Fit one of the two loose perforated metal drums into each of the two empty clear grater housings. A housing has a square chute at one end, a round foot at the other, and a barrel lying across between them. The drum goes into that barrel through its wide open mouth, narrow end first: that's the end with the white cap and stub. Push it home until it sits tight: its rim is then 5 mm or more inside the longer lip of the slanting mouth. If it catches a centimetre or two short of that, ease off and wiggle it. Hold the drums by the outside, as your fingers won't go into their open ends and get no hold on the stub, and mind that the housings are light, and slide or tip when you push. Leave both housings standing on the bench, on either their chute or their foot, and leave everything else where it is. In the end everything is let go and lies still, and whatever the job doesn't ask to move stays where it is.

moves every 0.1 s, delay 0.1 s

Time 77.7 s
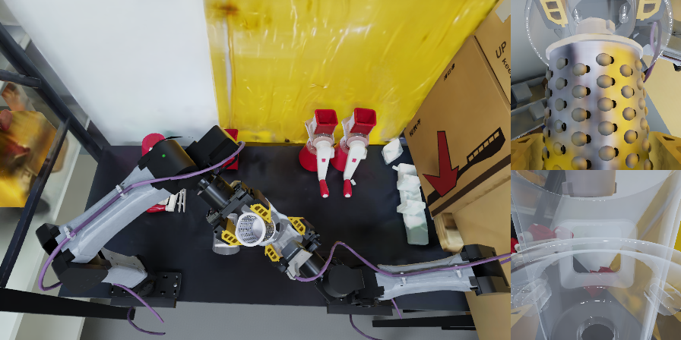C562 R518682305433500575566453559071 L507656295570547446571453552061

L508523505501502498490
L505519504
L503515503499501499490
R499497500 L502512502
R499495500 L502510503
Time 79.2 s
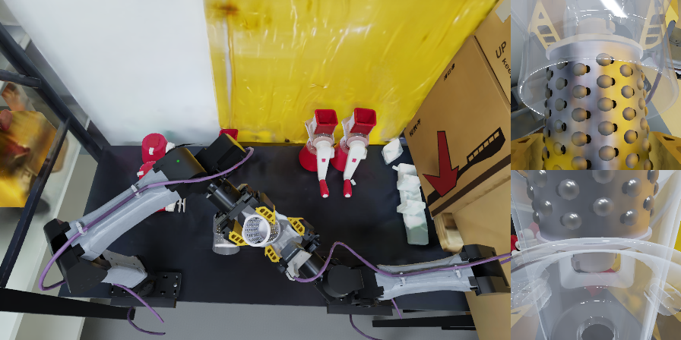C562 R518683305433500574565452559071 L509662297571545446571451551061

R500497500 L499502499
R500497500 L499502499
R500497500 L499502499
R500497500 L499502499
R500497500 L499502499
R500497500
R500497500
R500497500
R500497500
R500497500
R500497500
R500497501
R500497501
R501498500
R501498501
R501498501
R501498501 L500504500
R501498501 L501507501
R501498501 L501507501
R502498502 L501507502
R502498502 L501505502
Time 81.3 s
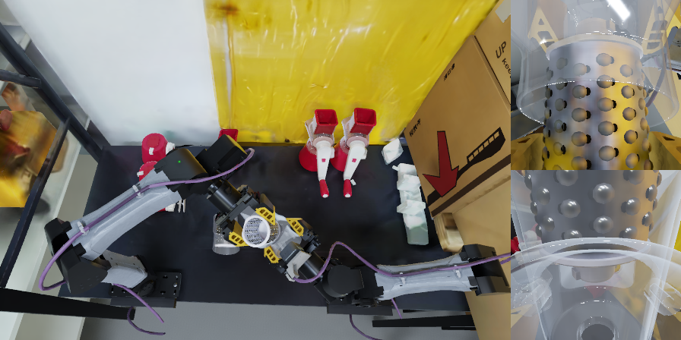C562 R517683304432500573564451560071 L509664296570545445571451551061

R502499502 L501504501
R502499502 L501504501500500502523
R502499502 L501504502500500502523
R502499502 L501504502500500502520
R500505499 L503501503
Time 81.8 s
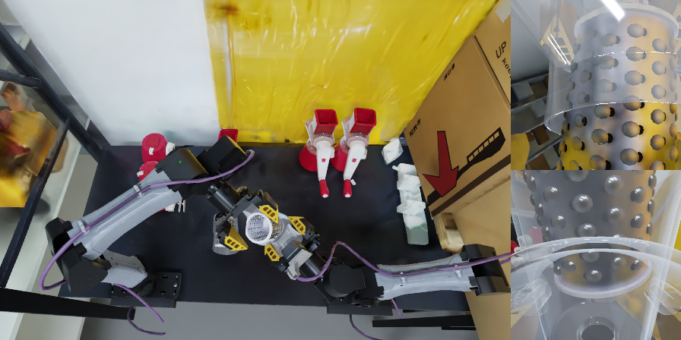C562 R518681305434498575567454558071 L509664296569545444572453552083

R500505499 L503501503
R499505499 L503500503
R499505499 L502500504
R499504499 L502500503
R499504498 L495496502
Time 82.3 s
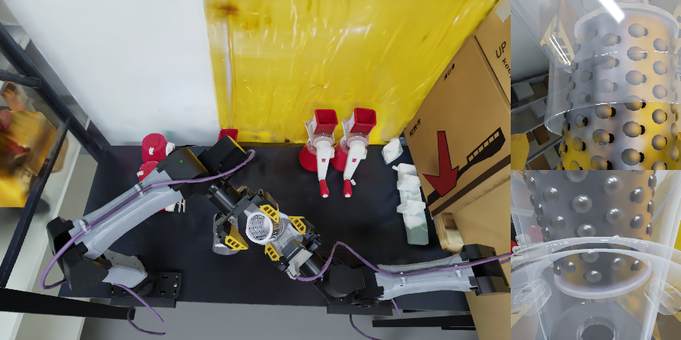C562 R518681305434499575567454558071 L509665296569545444572453551083

R498504498 L488492500500501502500
R498504498 L483488508503500501500
R499504499 L479485516506499501500
R501511501500501494490 L472483523516493498500
R503518503500503489490 L468482526526490497500
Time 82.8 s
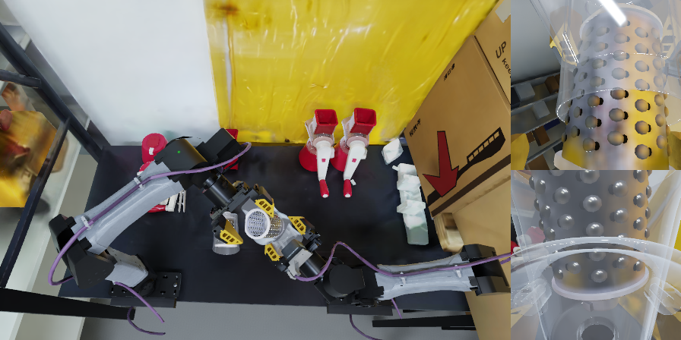C562 R518681305434498575567454558071 L505663301569549447572455552083

R506525504499508481490 L460493519530485499500
R508530505499511474490 L455499511533482501500
R510523505501516469490 L459508500528483502460
R511518504503518466490 L469510500525485502460
R511514504506520464490 L484506507518488500464
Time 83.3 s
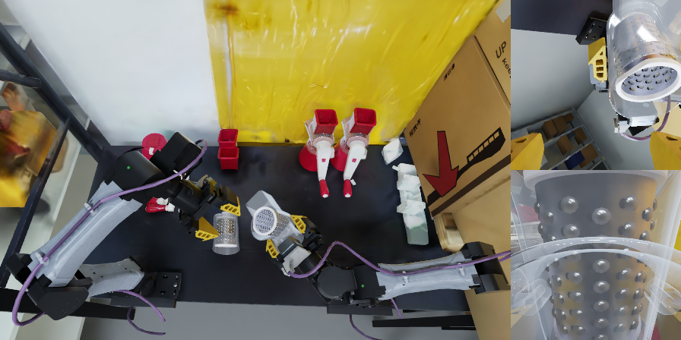C562 R519683306445511583566445551071 L487666301572565474567445550044

R513510505509522464490 L495502511514492498484
R510506505511520468490 L502496513511494496491
R508502504513517473490 L504493511510496495500
R510503503512513479490 L505489510510497494500
R510503503511510482490 L505487509510498493500
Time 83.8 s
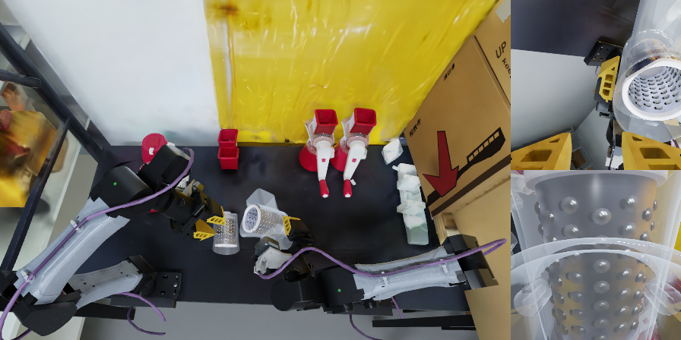C562 R516682307466519592557427537071 L485670302570569481567446552028

R512503502509507485490 L505487508509498493500
R513503503509505487490 L505487507509499493500
R513503502508504488490 L504488506508499494500
R512503502508503488490 L504492505506499495500
R511503502508503488490 L504495505504500497500
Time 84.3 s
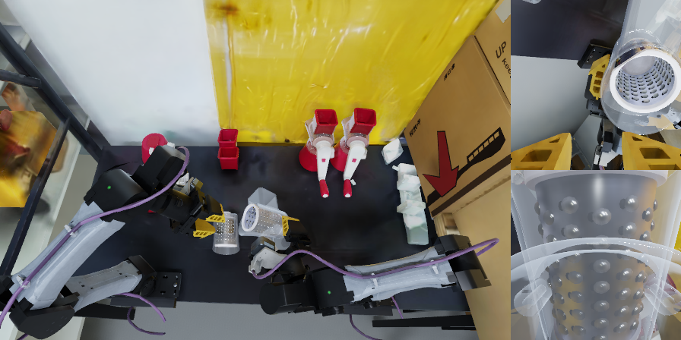C562 R516682307469519593557425534071 L485668303573567487564440549028

R511503501508503488490 L503498503
R510504501507502488490 L502499502
R508504501506502490490
R506502502504501493490
R504502501502501495490
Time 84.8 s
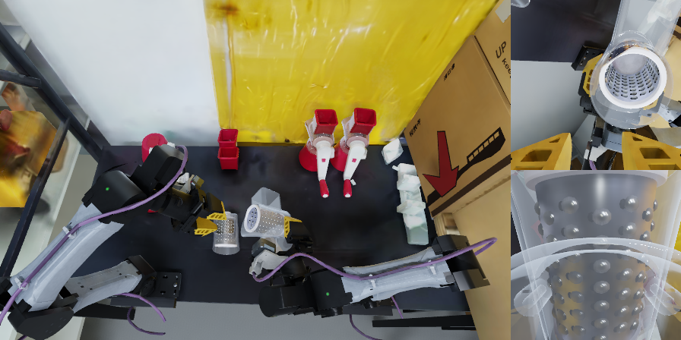C562 R518682307473516595552420528071 L486667304574566488562438548028

R503503501501500496490
R502503500501500497490
hold
hold
hold
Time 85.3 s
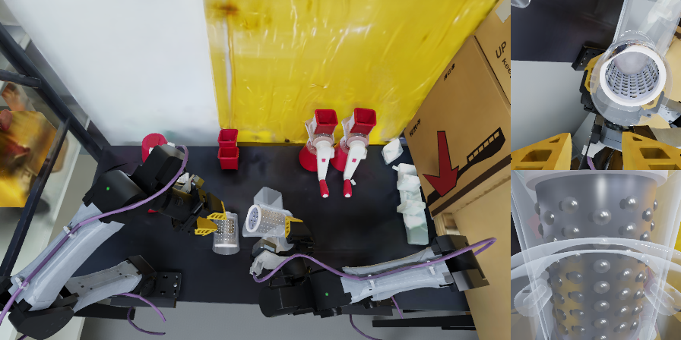C562 R519683307474515595550418527071 L486667304574566488563439548028

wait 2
L506499504496495498500
L512499508492490497500
L519504511487486497500
L523509513483484497500
L526513512484485499500
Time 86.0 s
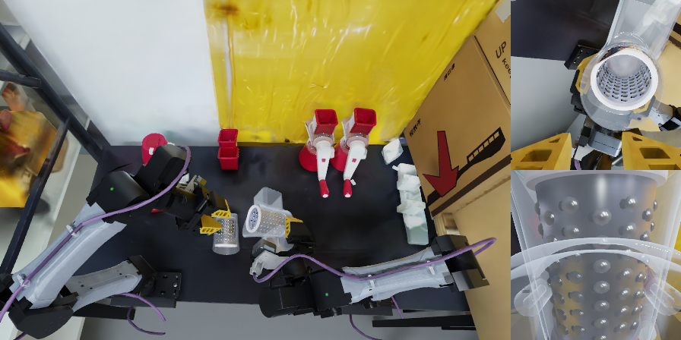C562 R519683307474515595549417527071 L490668306576564488557442558028

L527513511487487499500
L528511508492491499500
L528511508495493499500
L526511506497495500500
L524513505497497501500
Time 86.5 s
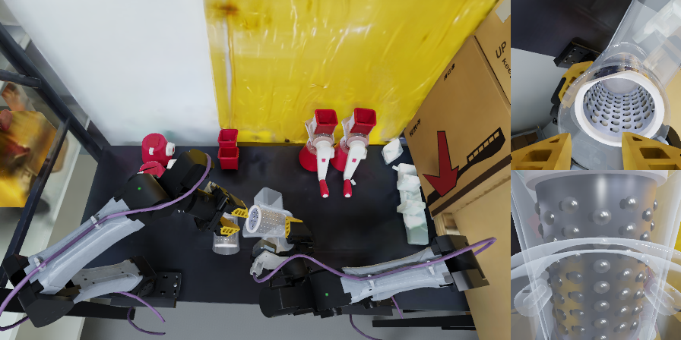C562 R519683307474515595549417527071 L500673306576564487554450568028

L519510505499497500500
L515507507500496499500
R493492497498497508490 L513511507500496500500
R488486493496494515490 L513516508499496502500
R484477491494493520490 L518508510500496500500
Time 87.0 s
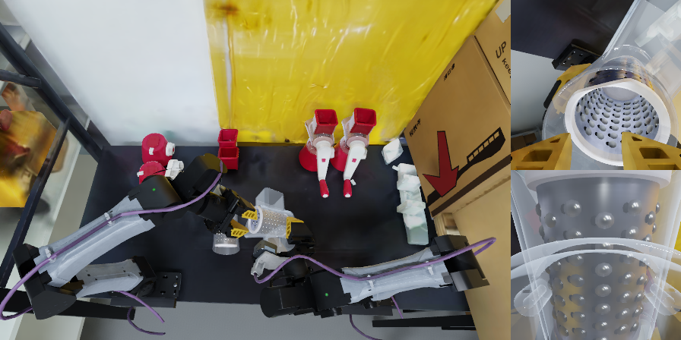C562 R520685308474515595546415526071 L504676306575565486554452569027

R478468489493493525490 L523497511502496498500
R473461487491493528490 L520504506502497499500
R469458485490492532490 L517511500502498500500
R467457483489491533490 L514520499502500500500
R464453482488490536490 L511525498
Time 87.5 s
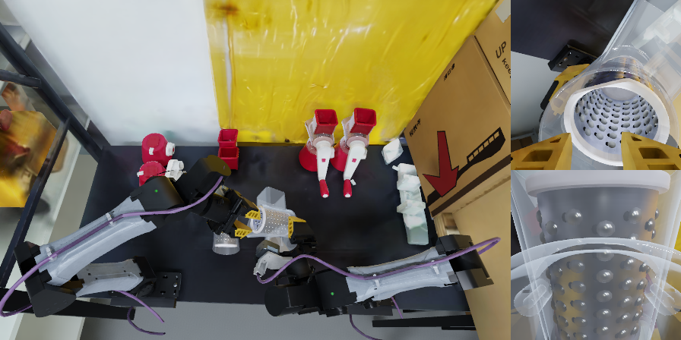C562 R521683307473513595548416525071 L505675306575565490552450569027

R463450482487490538490 L510533507499500503500
R461448481486490541490 L509540516497498506500
R459445480485490544490 L513535521497497506500
R456442479485489546490 L518530526499497506500
R455441478485489546490 L518534524499497507500
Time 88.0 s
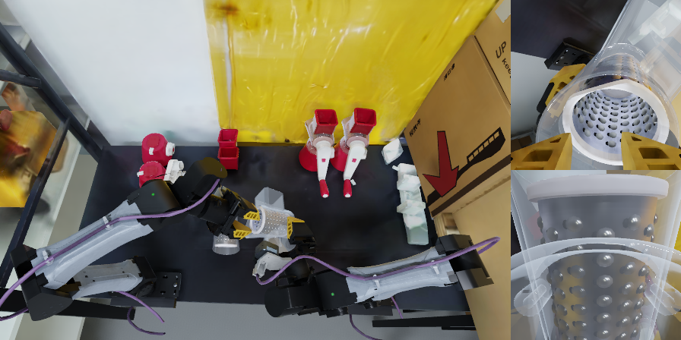C562 R520683307472513595550417526071 L505675306577562489551448568027

R453440477484488547490 L518539523499496509500
R453442476484487545490 L516542521499496509500
R453443476484487544490 L516542521499496509500
R453443476484487544490 L516542521499496509500
R453443476484487544490 L515542521499496509500
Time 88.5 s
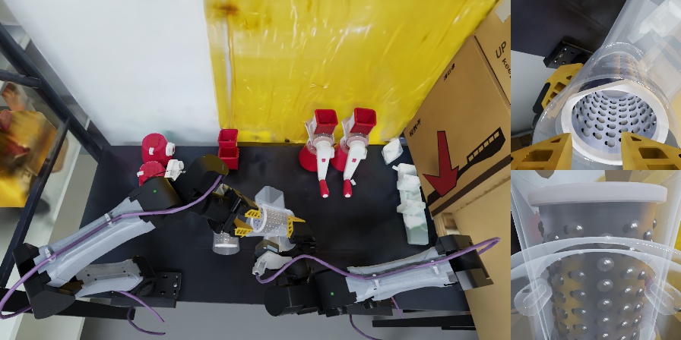C562 R520682308473512596552419525071 L506674306577562488552448568027

R469462484489490527490 L509527514499497505500
R485482492494494511490 L502512507499498502500
R490491496496496504490 L496508501497500503500
R495501499497497498490 L489505494496501504500
R495501499498497498490 L481498493496501504500
R495502499497498498490 L473489493497501502500
R495502499497498500490 L473479498499500499500
